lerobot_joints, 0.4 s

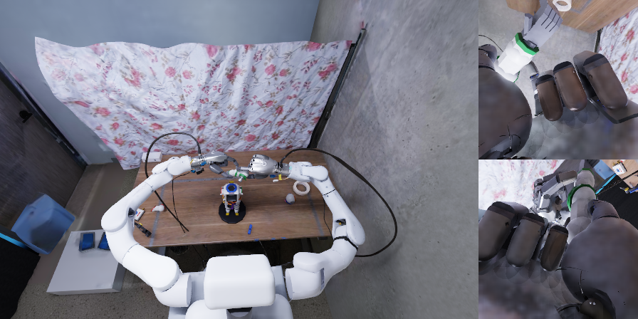R joints -13 -62 -27 -103 -26 56 -4, 481 -40 482, 34 70 -63, -23 -59 -78, 28, tips -45 -137 236, -46 -176 240, -20 -140 138, -1 -142 133, 16 -149 128. L joints -32 61 91 -93 -29 -36 -21, 510 0 443, -30 -58 -76, 81 -57 11, 42, tips -88 136 214, -88 191 219, -43 152 124, -25 150 119, -8 162 111. Camera -118 13 1284, 65 -4 -76, -6 -100 1
{"right_j1.pos": -12.6, "right_j2.pos": -62.2, "right_j3.pos": -27.1, "right_j4.pos": -102.7, "right_j5.pos": -26.4, "right_j6.pos": 56.0, "right_j7.pos": -3.9, "right_grip.pos": 30, "right_thumb_x.pos": -44.9, "right_thumb_y.pos": -136.8, "right_thumb_z.pos": 235.7, "right_index_x.pos": -45.5, "right_index_y.pos": -176.2, "right_index_z.pos": 240.3, "right_middle_x.pos": -19.6, "right_middle_y.pos": -140.0, "right_middle_z.pos": 138.0, "right_ring_x.pos": -0.9, "right_ring_y.pos": -141.8, "right_ring_z.pos": 133.2, "right_little_x.pos": 16.1, "right_little_y.pos": -149.3, "right_little_z.pos": 128.0, "left_j1.pos": -31.6, "left_j2.pos": 60.6, "left_j3.pos": 90.8, "left_j4.pos": -93.2, "left_j5.pos": -29.4, "left_j6.pos": -35.7, "left_j7.pos": -20.7, "left_grip.pos": 44, "left_thumb_x.pos": -88.1, "left_thumb_y.pos": 136.5, "left_thumb_z.pos": 213.6, "left_index_x.pos": -87.5, "left_index_y.pos": 191.5, "left_index_z.pos": 218.6, "left_middle_x.pos": -42.8, "left_middle_y.pos": 152.4, "left_middle_z.pos": 124.0, "left_ring_x.pos": -25.0, "left_ring_y.pos": 150.0, "left_ring_z.pos": 118.6, "left_little_x.pos": -8.5, "left_little_y.pos": 161.7, "left_little_z.pos": 111.4}

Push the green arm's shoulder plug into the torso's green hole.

{"right_j1.pos": -12.6, "right_j2.pos": -62.2, "right_j3.pos": -27.1, "right_j4.pos": -102.7, "right_j5.pos": -26.3, "right_j6.pos": 56.0, "right_j7.pos": -3.9, "right_grip.pos": 0, "right_thumb_x.pos": -45.0, "right_thumb_y.pos": -136.6, "right_thumb_z.pos": 235.8, "right_index_x.pos": -45.5, "right_index_y.pos": -176.2, "right_index_z.pos": 240.3, "right_middle_x.pos": -19.6, "right_middle_y.pos": -140.0, "right_middle_z.pos": 138.0, "right_ring_x.pos": -0.9, "right_ring_y.pos": -141.8, "right_ring_z.pos": 133.2, "right_little_x.pos": 16.1, "right_little_y.pos": -149.3, "right_little_z.pos": 128.0, "left_j1.pos": -33.5, "left_j2.pos": 60.6, "left_j3.pos": 89.8, "left_j4.pos": -90.7, "left_j5.pos": -32.9, "left_j6.pos": -36.5, "left_j7.pos": -25.0, "left_grip.pos": 48, "left_thumb_x.pos": -88.1, "left_thumb_y.pos": 136.5, "left_thumb_z.pos": 213.6, "left_index_x.pos": -87.5, "left_index_y.pos": 191.5, "left_index_z.pos": 218.6, "left_middle_x.pos": -42.8, "left_middle_y.pos": 152.4, "left_middle_z.pos": 124.1, "left_ring_x.pos": -25.0, "left_ring_y.pos": 150.0, "left_ring_z.pos": 118.6, "left_little_x.pos": -8.5, "left_little_y.pos": 161.7, "left_little_z.pos": 111.4}
